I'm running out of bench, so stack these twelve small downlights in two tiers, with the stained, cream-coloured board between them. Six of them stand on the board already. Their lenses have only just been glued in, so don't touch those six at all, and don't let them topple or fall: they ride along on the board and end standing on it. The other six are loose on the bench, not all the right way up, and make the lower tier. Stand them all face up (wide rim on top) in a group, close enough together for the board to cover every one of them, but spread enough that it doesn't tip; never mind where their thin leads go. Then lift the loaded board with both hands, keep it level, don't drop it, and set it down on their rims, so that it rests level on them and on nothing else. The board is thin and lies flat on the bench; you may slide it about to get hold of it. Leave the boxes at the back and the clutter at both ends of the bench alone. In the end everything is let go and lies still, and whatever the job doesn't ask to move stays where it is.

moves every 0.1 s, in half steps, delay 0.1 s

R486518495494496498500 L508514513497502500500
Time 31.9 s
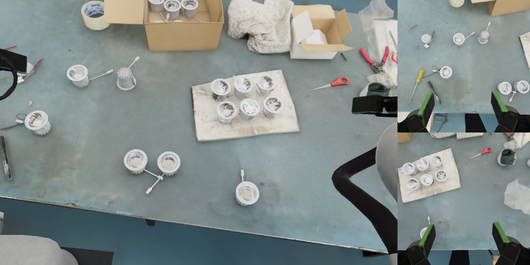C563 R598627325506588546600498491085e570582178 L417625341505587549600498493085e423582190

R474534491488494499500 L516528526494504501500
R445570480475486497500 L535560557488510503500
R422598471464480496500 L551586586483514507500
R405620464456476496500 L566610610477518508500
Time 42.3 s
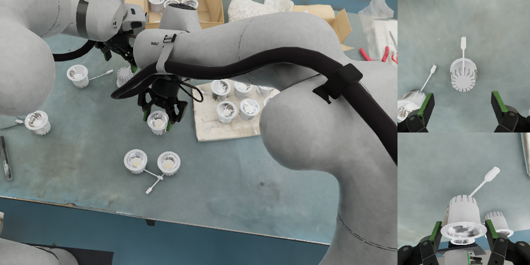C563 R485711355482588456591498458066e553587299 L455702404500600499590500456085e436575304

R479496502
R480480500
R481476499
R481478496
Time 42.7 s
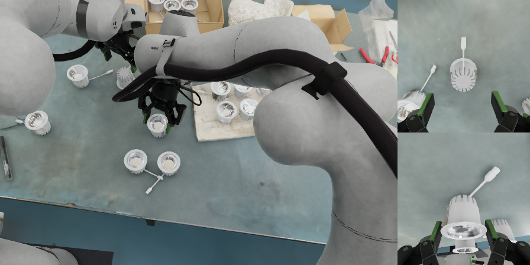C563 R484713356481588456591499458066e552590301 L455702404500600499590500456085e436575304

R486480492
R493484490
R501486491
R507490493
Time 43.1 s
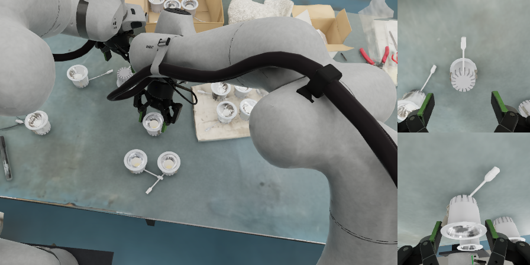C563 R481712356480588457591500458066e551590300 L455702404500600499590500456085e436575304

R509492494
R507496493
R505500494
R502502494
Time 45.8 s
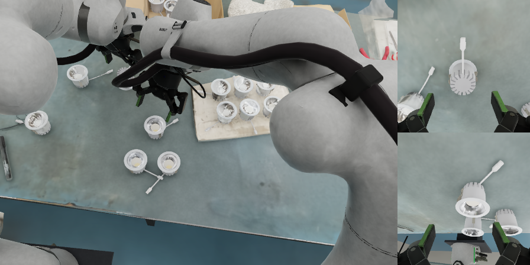C563 R482699360464586464588519458085e558581295 L455706404500600500590500456085e436577306

R611450486539508558500 L503572512
R607460486539508558500 L504546515
R598462487542506558500 L504524515
R595460492542506558500 L504510518501500498460
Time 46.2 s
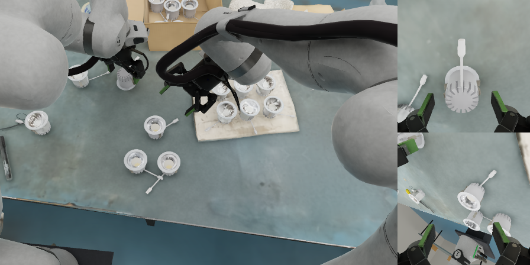C563 R499690363431570484570560461085e572570286 L455716403500600499590500456085e437581310

R590458496542508558500 L504504518501500498460
R584452497540506561500 L504506515500500500460
R580446499540504564500 L502506514500500500460
R578444502542504565500 L503508512500500500460
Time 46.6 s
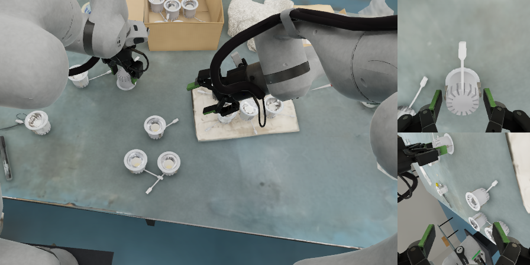C563 R513685365412547502545585474085e582568283 L455716404500600500590500456055e437581310

R577446506541504566500 L501508508500500500460
R570456509538504564500 L500488503499500502460
R563462511534504559500 L500470503500500500460
R545472510525504548500 L500428503500500500460
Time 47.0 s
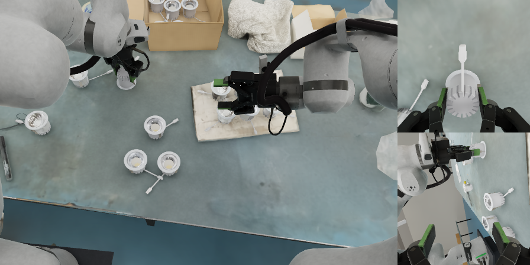C563 R525678366402517511516598492085e592571285 L455716406500600501590500456047e437581310

R531478512519502536500 L500390497
R512482511511498523500 L522358474492498484490
R501484508507496515500 L544342453486494465490
R495484506504496508500 L570368430481492444490
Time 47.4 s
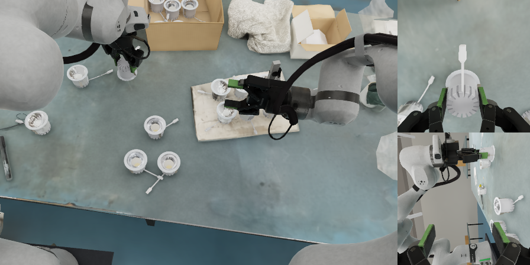C563 R530677366401504514503600498085e598576288 L458704407504600500590496457047e435578308

R496484505503496507500 L583402419479492433490
R496486502501496506500 L590438410476492428490
R497486500501496506500 L594460405475490425490
R497492500 L596466404475490425490
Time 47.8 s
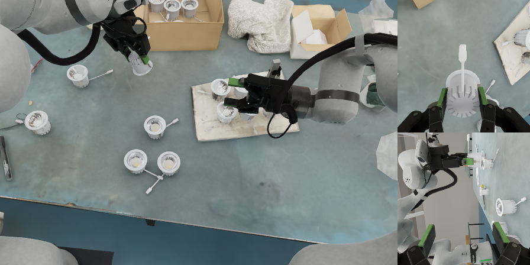C563 R529675367401501514501600500085e599576289 L473689398543590489583456466047e429572302

L597462407477488426490
L597458410478488425490
L596458411478488425490
L595460413478488425490
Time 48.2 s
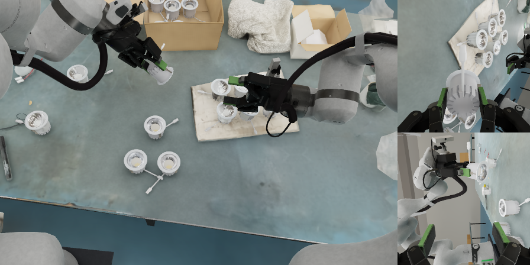C563 R529675367401500513500600500085e599577289 L489684387576564484560423478047e424573302

L594464418476488424490
L592466421477488426490
L589468424478488428490
L574472435481490437490
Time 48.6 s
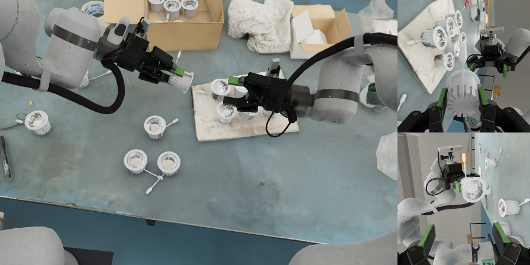C563 R529675367401500513500600500085e599577290 L505679377595528484527404491047e421576306

L560476445484492447490
L540480458488494462490
L528482468491494471490
L515486476493496483490
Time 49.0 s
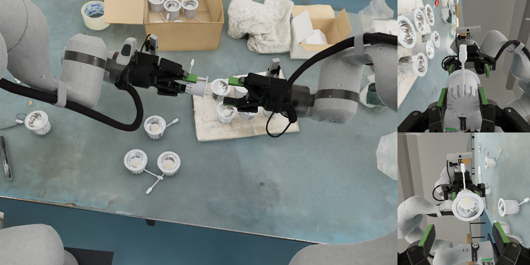C563 R529675367401500513500600500085e599577290 L513677372599505486504400498047e419580311

L505488479495498489490
L498490482496498495490
L497490483
L497492483
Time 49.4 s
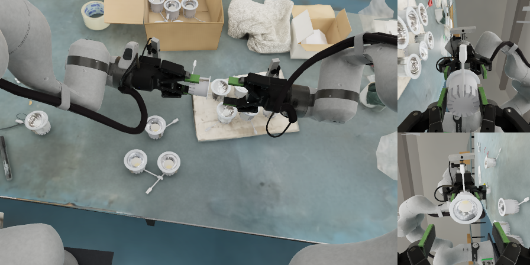C563 R529675367401500513500600500085e599577290 L514676371599501487501400499047e418582312

L498492482
L498494482
L498494486
L497494490
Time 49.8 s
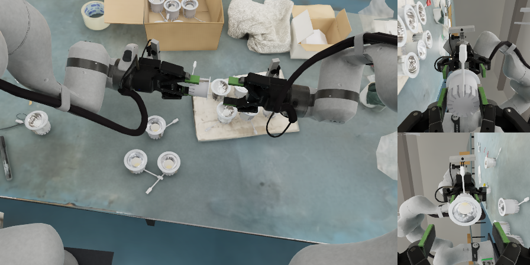C563 R529675367401500513500600500085e599577290 L514676370599499487499400500047e418582312

L496494495
L497494498
hold
hold
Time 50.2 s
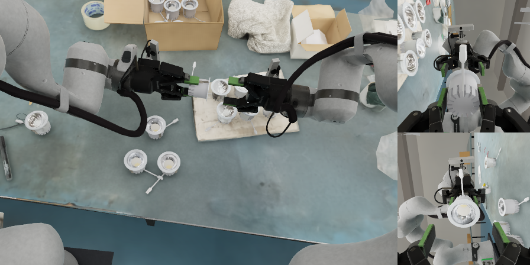C563 R529675367401500513500600500085e599577290 L514675369599500487500400500047e418580311

hold
L502504501
L500504503
L500504503
L500504503
L500504503
L500504503
R483500500 L500504503
R463500500 L500504503
R438498504 L502504501
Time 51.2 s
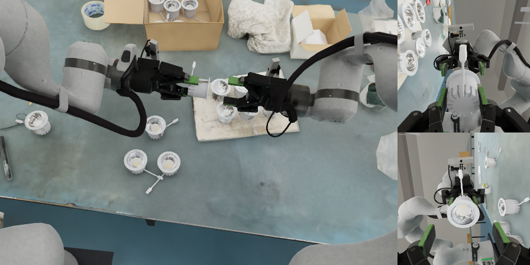C563 R528675367401500512500600500085e598577290 L514675369599500487500400500047e418580310

R418498507 L503502502
R422502513 L504502501
R435506512500506497500 L504502501
R461510514500506497500 L504502501
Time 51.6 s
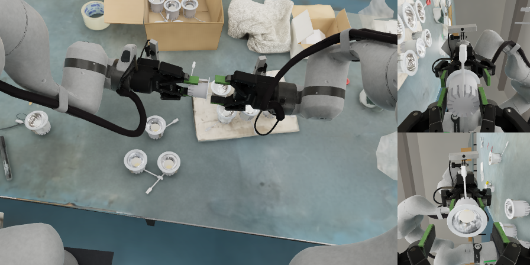C563 R517673366400499509499600500085e595577291 L514675369599500488500400500047e418580310

R481510513500508497500 L504502501
R494512515500508497460 L503502502
R497512515500510497460 L503500502
R495510514500508497460 L503500502
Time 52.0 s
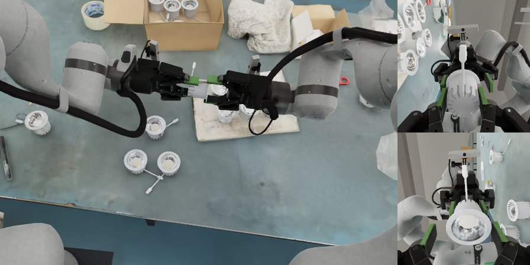C563 R516674367400499509499600500077e594577291 L514675369599500488500400500047e418580310

R492504511500508500460 L503502500
R490498507502506501460 L502504497
R491498506502504501460 L504504495
R492498504502504501460 L507504493
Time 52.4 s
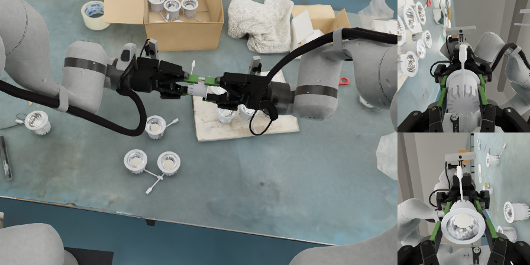C563 R516675368401501512500600499065e594577291 L513675370599500488500400501047e418580310

R493498503 L507504493
R493498503 L509502491502502501539
R493496503 L509502491502502501539
R494496501 L509502491501502498539
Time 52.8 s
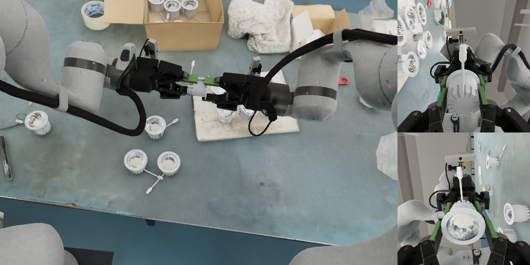C563 R515675368401500514500600499065e594577291 L513675370599500488500400501051e418580310

L504502495503502500531
R508506499 L495500504503500500523
R512508501 L489500509503498500514
R531508498 L469498512502498501505
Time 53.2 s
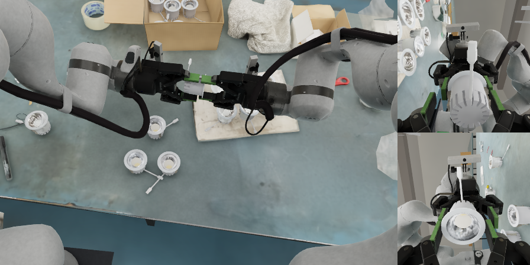C563 R513674368401499513499600500065e594577291 L516675368599500486500400501086e419581311

R548508495 L451498514
R556510494501496486490 L426498513
R556512491500494473490 L411496510
R504514501500490453490 L414496510501502506500
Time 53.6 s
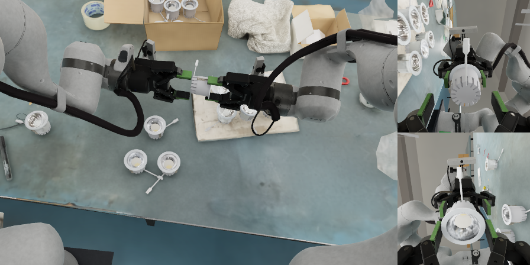C563 R520676369401504514504600501065e593575290 L508677371599501489501400500086e416580310

R453518508497488436490 L424496509501502513500
R407518512495486425490 L415502515501502533500
R381516515494486419490 L401508525501502550500
R378516515495488418490 L378514535501498567500
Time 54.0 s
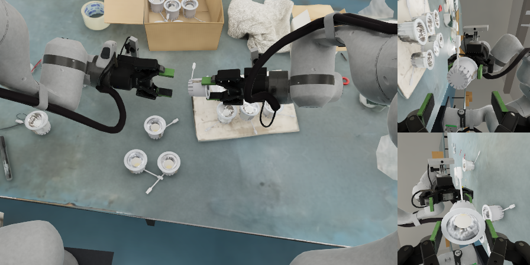C563 R511681372407536510536593501065e585570285 L496680374599512490512401499086e414578308

R386520521494490419490 L362516541499496576500
R394524527496494420490 L355520543499494580500
R399528533496496423490 L355522543499494583500
R400532539498496424490 L358524543500494582500
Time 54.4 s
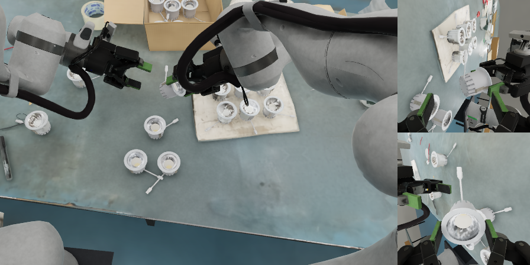C563 R495683373427569504569573503064e571568282 L477685381589544492544410498086e416572301

R398538545498498424490 L360526544500492582500
R396546551498498424490 L358528546499492580500
R396554555498500424490 L357530547500490579500
R399568555496498423490 L356530549500490579500
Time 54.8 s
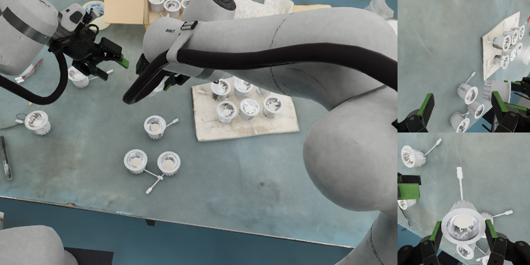C563 R476685376464593502593536508064e555574285 L451691390559581496581441499086e419568296

R405578557496498423490 L355530551500490579500
R433598555497500439490 L355530551503490578500
R457614553499502457490 L356530556503490578500
R487608545500504473490 L383544549502490563500
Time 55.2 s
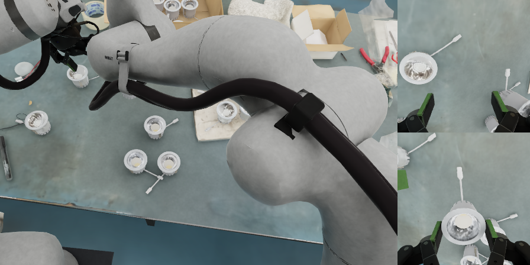C563 R462695379492600500599508510064e539587291 L429695397521598499598479501086e422569297

R507592537498504482490 L409556540501492550500
R514568528499504487490 L446548527501494530500
R513550519500504490490 L467532518500496517500
R511532513500504490490 L482514512499496509500
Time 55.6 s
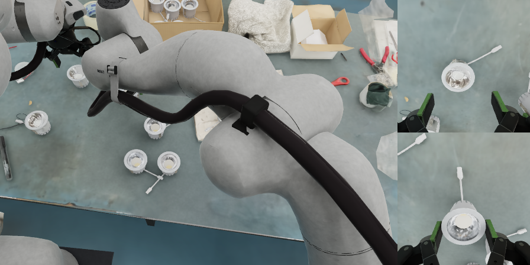C563 R462706382496600500599504510064e534596295 L419702400503600500600497503086e424571301

R509522511501502491490 L486502509500496507500
R509516511501502491490 L487498508500496507500
R510514510501502491490 L489498505498496506500
R511514508501502491490 L493500503
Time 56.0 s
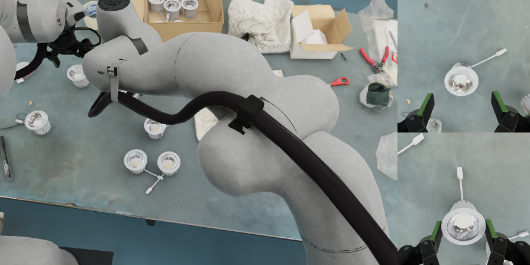C563 R462708382496600500599504509064e534598296 L418703402501600500600499504086e425572302

R511516508501502491490 L497502500
R511514505499502492490
R506510502499502494490
R503504502
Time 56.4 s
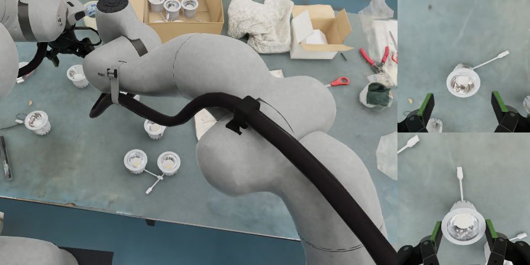C563 R463709383499600500600501509064e533599296 L417703402500600500600500505086e425573303

hold
hold
hold
hold
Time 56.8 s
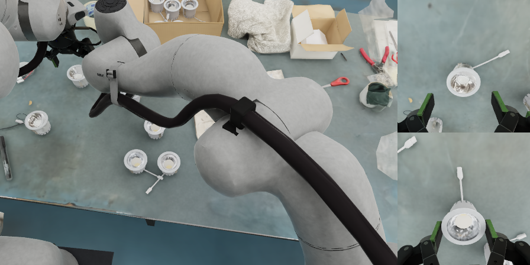C563 R463710384500600500600500508064e532600296 L417703402500600499600500505086e425573303

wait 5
R501510496 L500516500
R499520494 L500534503
R500528493 L501556506
R497534493 L502574511
R498528496 L504572515
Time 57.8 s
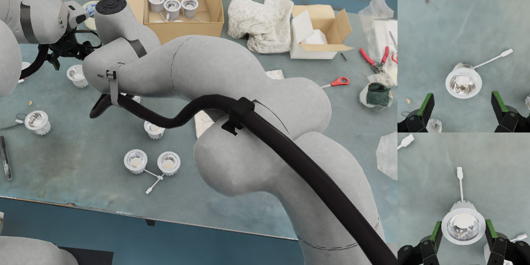C563 R463711383501600500600499508064e532600297 L417707401499600498600501505086e425574305

R496518499 L504564518
R493510503503500502515 L504540518507500497500
R493510503503500502515 L505522516507500497500
R493510503503500502515 L507508515507500497460
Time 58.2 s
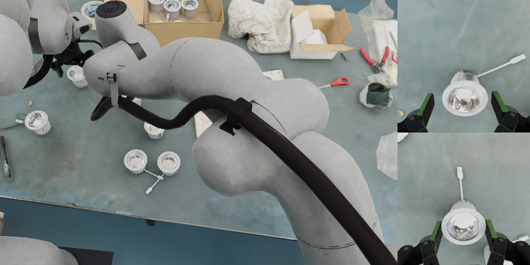C563 R464713382501600499600499508070e532601297 L417716401499600497600502505086e425579309

R495510504503500502509 L508502513505500496460
R495476504 L506502512505500496460
R495442504 L507504510505500496460
R503414465503484502506 L505506506504500498460
